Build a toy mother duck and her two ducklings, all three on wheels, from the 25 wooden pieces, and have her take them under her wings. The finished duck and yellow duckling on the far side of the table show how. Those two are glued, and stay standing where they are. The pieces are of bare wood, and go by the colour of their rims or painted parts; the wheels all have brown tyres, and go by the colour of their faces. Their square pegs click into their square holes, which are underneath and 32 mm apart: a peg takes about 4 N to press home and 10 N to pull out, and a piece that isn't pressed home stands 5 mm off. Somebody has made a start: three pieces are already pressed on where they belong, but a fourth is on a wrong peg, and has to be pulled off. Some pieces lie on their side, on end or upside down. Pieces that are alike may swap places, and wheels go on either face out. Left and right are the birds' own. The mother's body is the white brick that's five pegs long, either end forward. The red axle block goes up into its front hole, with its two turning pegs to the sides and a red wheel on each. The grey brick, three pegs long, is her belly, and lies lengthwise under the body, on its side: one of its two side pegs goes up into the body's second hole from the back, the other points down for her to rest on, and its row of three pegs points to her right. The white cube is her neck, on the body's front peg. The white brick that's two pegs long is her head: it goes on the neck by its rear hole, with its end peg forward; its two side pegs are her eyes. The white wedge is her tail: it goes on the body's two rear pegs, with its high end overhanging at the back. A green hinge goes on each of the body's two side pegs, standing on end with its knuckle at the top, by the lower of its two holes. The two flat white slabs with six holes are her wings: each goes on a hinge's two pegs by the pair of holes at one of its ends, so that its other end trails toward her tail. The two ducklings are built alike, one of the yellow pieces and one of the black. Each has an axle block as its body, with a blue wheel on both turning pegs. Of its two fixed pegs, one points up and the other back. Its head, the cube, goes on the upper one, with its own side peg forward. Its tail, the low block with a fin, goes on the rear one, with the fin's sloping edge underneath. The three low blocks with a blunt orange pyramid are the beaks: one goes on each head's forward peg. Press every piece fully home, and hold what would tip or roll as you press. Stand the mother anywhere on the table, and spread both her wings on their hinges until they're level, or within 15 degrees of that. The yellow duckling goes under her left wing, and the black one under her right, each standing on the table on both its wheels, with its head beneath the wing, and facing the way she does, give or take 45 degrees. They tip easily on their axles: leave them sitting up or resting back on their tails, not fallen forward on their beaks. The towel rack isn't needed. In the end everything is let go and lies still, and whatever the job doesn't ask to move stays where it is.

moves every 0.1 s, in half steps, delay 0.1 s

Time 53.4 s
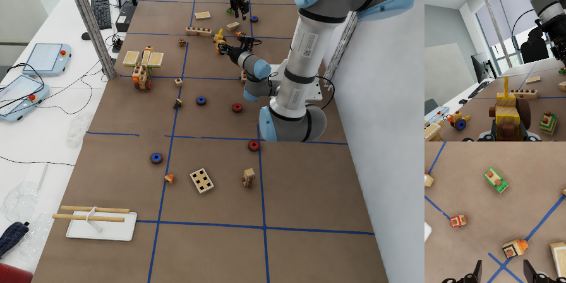C555 R541720623517597483443524579065 L509706544449518584581542541031

R596532698515446523500 L512494547458542548490
R596532698515444523500 L510496536468530536490
R594534694513446521500 L505498522479520523490
R591534690513446521500 L503498512487512515490
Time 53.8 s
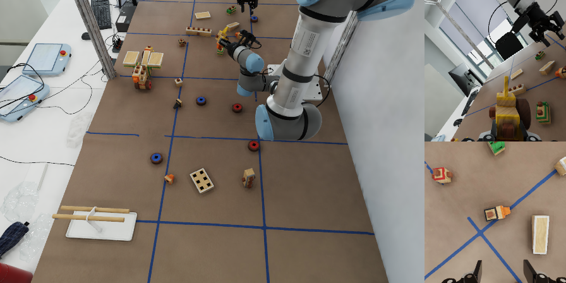C555 R553725647510599492425513565065 L511706550460525588575565515031

R582542672513452519500 L500500506494506508490
R574546655511458517500
R554550616509470514500
R536552582506478510500
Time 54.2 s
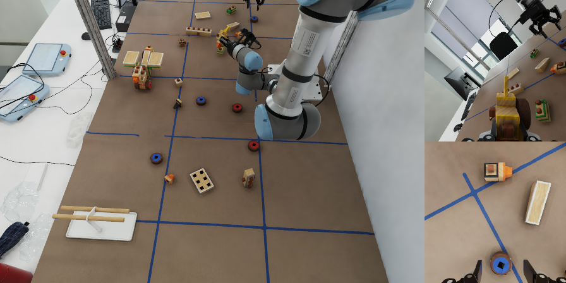C555 R563730667503600498413504548065 L511705551462526589572568510031

R521544551504488506500
R511534529502492502500
R507522516
R502514510
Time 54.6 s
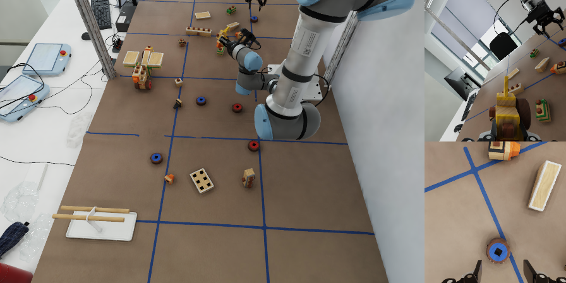C555 R567736675500600500409500542065 L511705551462526589572569510031

R500508502
hold
hold
hold
